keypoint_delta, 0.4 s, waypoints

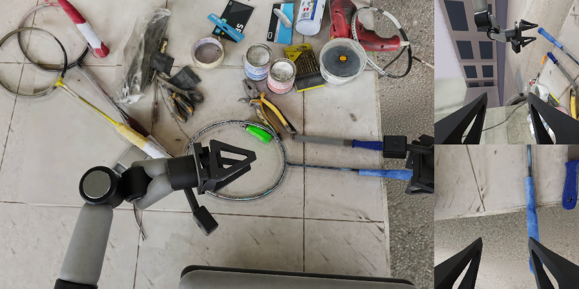R 356 830 160, -20 96 -21, 24 26 94, 59. L 5 647 157, 97 16 19, -15 99 -8, 54. Camera 948, -7 96 28, 100 7 0

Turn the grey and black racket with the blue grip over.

R516555493520529548506488565 L500500500501495500500504499
